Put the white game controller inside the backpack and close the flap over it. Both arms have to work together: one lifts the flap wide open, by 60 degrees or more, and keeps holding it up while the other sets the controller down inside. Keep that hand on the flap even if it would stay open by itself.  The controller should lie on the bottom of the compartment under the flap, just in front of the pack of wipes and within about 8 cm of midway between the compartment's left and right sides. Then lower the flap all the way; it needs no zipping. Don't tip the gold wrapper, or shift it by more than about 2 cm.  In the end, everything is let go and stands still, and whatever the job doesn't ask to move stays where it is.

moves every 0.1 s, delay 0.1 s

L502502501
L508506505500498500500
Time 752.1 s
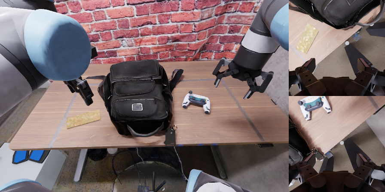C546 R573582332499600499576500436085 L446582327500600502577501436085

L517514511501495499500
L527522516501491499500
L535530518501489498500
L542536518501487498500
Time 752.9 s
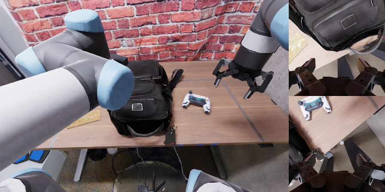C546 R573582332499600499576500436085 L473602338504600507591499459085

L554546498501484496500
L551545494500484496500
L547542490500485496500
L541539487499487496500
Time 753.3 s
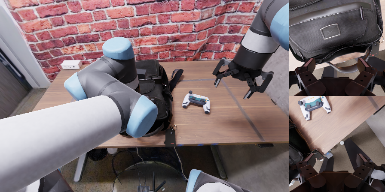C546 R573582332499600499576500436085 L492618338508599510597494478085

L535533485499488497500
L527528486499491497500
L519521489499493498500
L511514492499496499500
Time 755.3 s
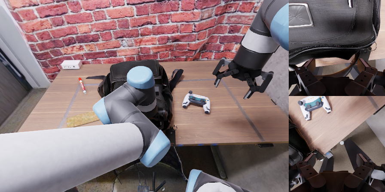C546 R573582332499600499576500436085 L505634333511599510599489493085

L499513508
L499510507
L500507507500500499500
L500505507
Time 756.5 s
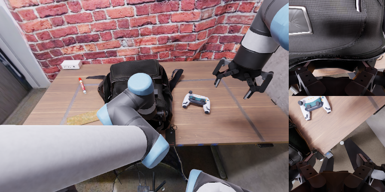C546 R573582332499600499576500436085 L504639338509598519600492494085

L500491505518495508500
L501490506517493507500
L501489507516490505500
L501489507515489503500
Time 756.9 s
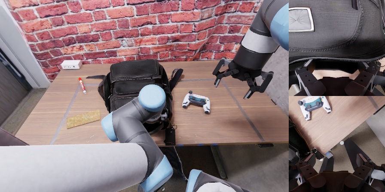C546 R573582332499600499576500436085 L505636340497592539600503502085

L500489508513486502500
L500488508512483502500
L498470507502486499500
L497453504494492496500
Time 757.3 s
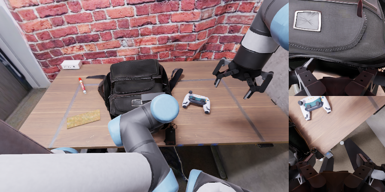C546 R573582332499600499576500436085 L504632342486586549598504521085

L497439508487498491500
L498440512486499490500
L498443521485502489500
L497446526485505489500
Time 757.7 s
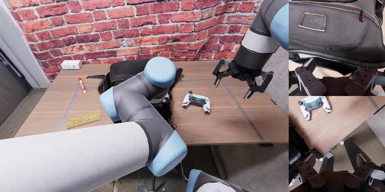C546 R573582332499600499576500436085 L503611346496594533597497522085

L496452531484506489500
L495456533482504490500
L495463534481502493500
L495466535481502494500
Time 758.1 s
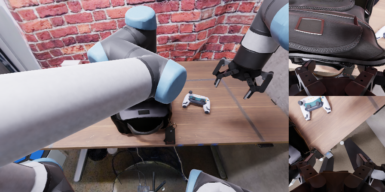C546 R573582332499600499576500436085 L502595357509599512598489518085

L496473534480501496500
L496476534480501497500
L496479530482500498500
L495480526486500498500
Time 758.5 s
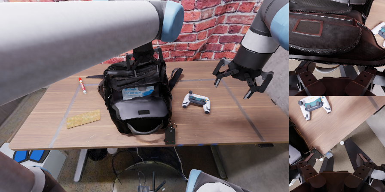C546 R573582332499600499576500436085 L501586369513598487598489519085

L497487515492500499500
L498494507
hold
hold
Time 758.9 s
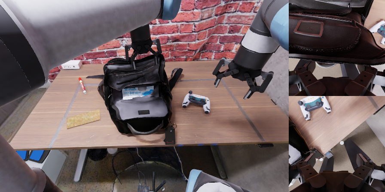C546 R573582332499600499576500436085 L500583372514597480598490520085

hold
R500502503500502501500
R502509513501506502500
R504519527502513505500
R507530541503520508500
R508539550502526511500
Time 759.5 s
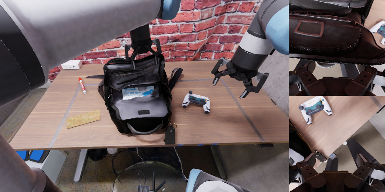C546 R574588340494600502567505426085 L500583372514597480598490520085

R510548556502530513500
R512554558501533515500
R513559557501535516500
R513561554500536517500
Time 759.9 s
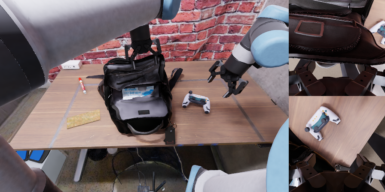C546 R578607360478597509531516406085 L500583372514597480598490520085

R512563548499535518500
R512560542498534518500
R510556535498531517500
R508549528497527516500
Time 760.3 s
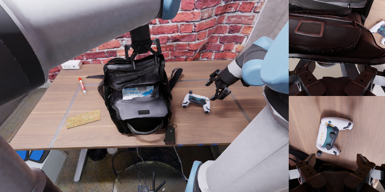C546 R582628376464591520486516402085 L500583372514597480598490520085

R506541520497522514500
R505530514498517511500
R504519508499511507500
R502508504500505503500
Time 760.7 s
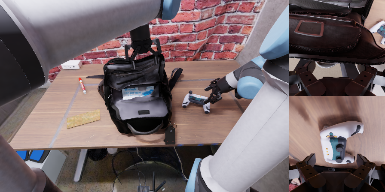C546 R583641382456586527462509408085 L500583372514597480598490520085

R501502501
hold
hold
hold
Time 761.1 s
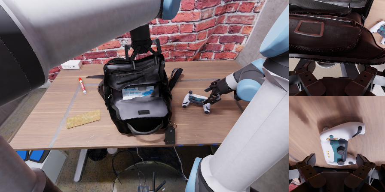C546 R583641382456585527461509408085 L500583372514597480598490520085

R498505503500499500500
R495509506500498500500
R492513507500497500500
R492513508
R494510506500498500500
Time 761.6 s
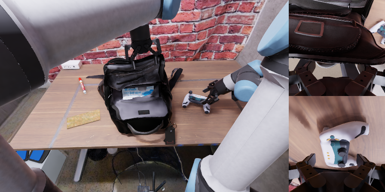C546 R581645384455585526463509407085 L500583372514597480598490520085

R494510506
R493511505
R492514505
R492514504
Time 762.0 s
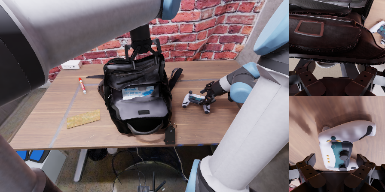C546 R579649386455585526464509407085 L500583372514597480598490520085

R492513504
R492513504
R494510503
R496507502
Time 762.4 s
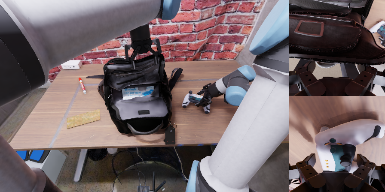C546 R577653387455585526464509407085 L500583372514597480598490520085

R497503501
R497502501
R498502501500500500460
R498502501500500500460
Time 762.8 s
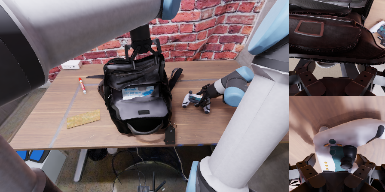C546 R576654387455585526464509407084 L500583372514597480598490520085

R499501500500500500460
R499501500500499500460
R499501500500499500460
R499501500499500500460
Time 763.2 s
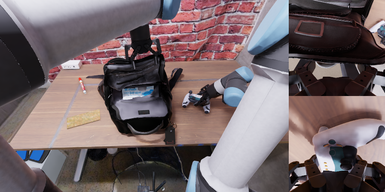C546 R576654388455585526464509407064 L500583372514597480598490520085

R499501499499500500460
hold
R499495499
R499489499
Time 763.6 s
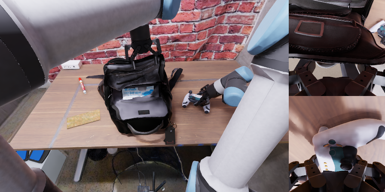C546 R576654388455585525464508407064 L500583372514597480598490520085

R499478498
R499472497
R495467489501496500490
R491467482501492500490
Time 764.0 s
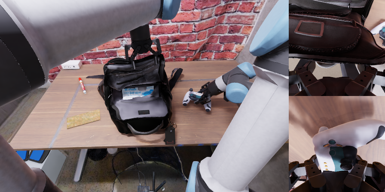C546 R575646386454586524465507407064 L500583372514597480598490520085

R488467476501488500490
R488467475501488499490
R489468475501488499490
R489468475501489500490
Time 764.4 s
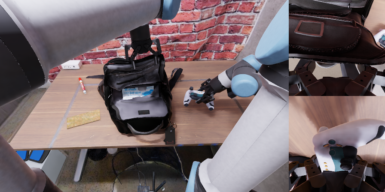C546 R571635377451586518479508403064 L500583372514597480598490520085

R489468475500489500490
R489467475501489500490
R489468475501488499490
R488468475501488500490
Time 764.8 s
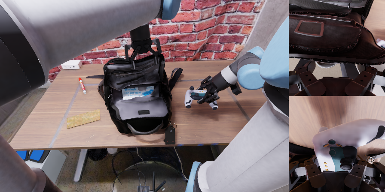C546 R566625367449585510493508401064 L500583372514597480598490520085

R488468475501488499490
R489467476501489500490
R493478485501492499490
R497488494501497500490
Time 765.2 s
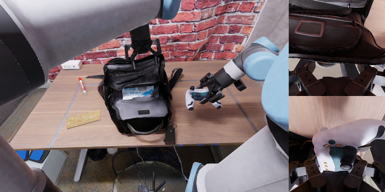C546 R562615358448585503506508401064 L500583372514597480598490520085

R500497501
R501497501
R501498501
R501498501
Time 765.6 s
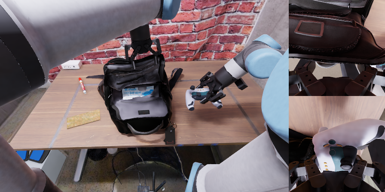C546 R562614358448585504506509401064 L500583372514597480598490520085

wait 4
R495500503
R479502509500500499490
R456505516499500498490
R432508520
R414509518500500498490
R402508512
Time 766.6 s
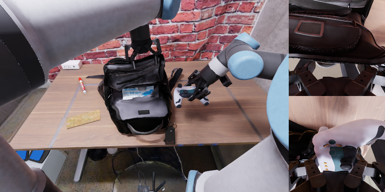C546 R542616365450587504507508401064 L500583372514597480598490520085

R397507504500500501490
R403507495
R420506490499500503490
R448504491
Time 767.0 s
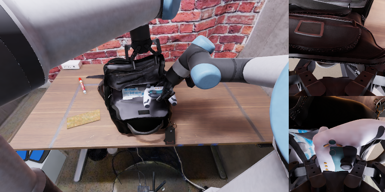C546 R507618364449586504507509401064 L500583372514597480598490520085

R476502495
R493502498
R499502499
R499502499
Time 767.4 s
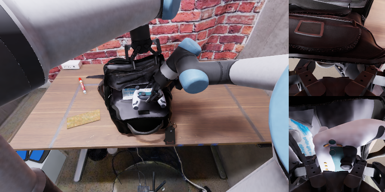C546 R501618363448585504506509401064 L500583372514597480598490520085

R499502499
R499502499
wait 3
R497506501
R494510503
R491514504
R491514504
R492514505
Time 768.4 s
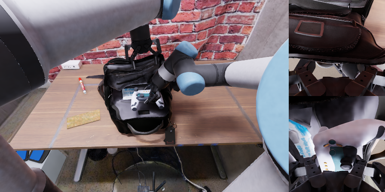C546 R499622365448585504506509401064 L500583372514597480598490520085

R494510504
R495511504
R495512504
R495515506
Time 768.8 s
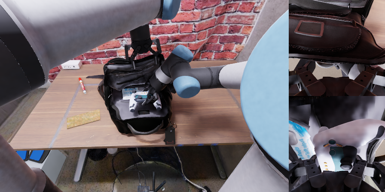C546 R496626366448585504506508401064 L500583372514597480598490520085

R495515506
R495515506
R496510504
R497510504
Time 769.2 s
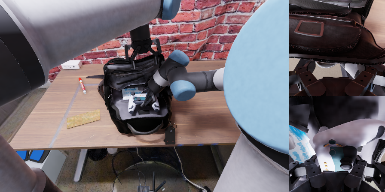C546 R495632368448585504506508401064 L500583372514597480598490520085

R498511505
R498515507
R497514507
R497515507
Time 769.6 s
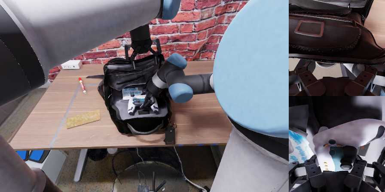C546 R494636369448585504506508401064 L500583372514597480598490520085

R498511505
R499509504
R499508504
R499508503
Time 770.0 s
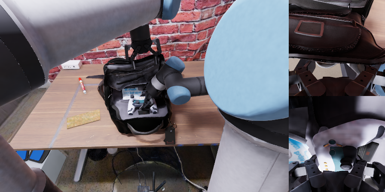C546 R493640371448585504506508401064 L500583372514597480598490520085

R499506503
R500503501
R500502501
R501502500500499500518
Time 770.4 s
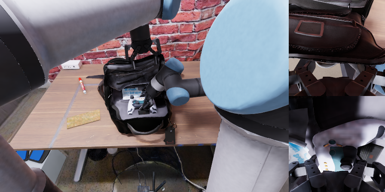C546 R493641371448585504506509401064 L500583372514597480598490520085

R501503500500499500518
R501502500500499500518
R501502500500500500513
R503498500
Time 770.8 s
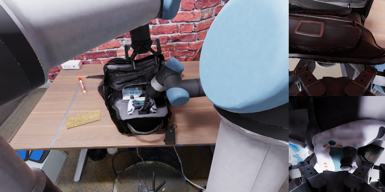C546 R493642371448585504507509401082 L500583372514597480598490520085

R505494500
R511484499
R515476499
R521466499
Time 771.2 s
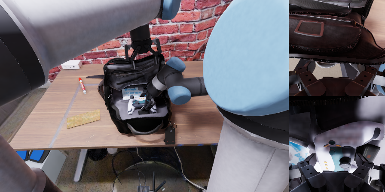C546 R496638371448585503507509401082 L500583372514597480598490520085

R523461499
R531458493
R536460487
R542463484
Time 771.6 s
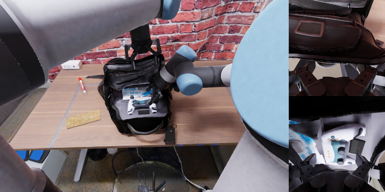C546 R506624368448585503507508401082 L500583372514597480598490520085

R544465485
R546466486
R547467487
R547467489
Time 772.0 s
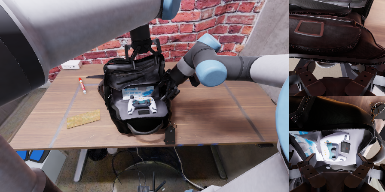C546 R522612363448585503507508401082 L500583372514597480598490520085

R547467490
R547467491
R548467492
R549467493
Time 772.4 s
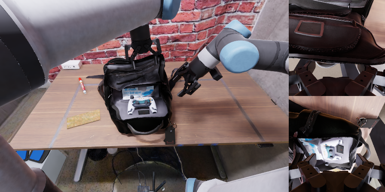C546 R538601360448585503507508401082 L500583373514597480598490520085

R549466494
R549466495
R549466496
R532478497
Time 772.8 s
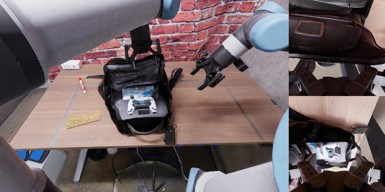C546 R556589358447585503507508401082 L500583373514597480598490520085

R514489498
R500498499
hold
hold
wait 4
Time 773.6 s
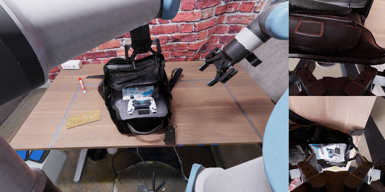C546 R559587358448585504507509401082 L500583373514597480598490520085

hold
L501503495503500500500
L502506490505500500500
L502508485507500501500
L502507486507500501500
L502506485508500501500
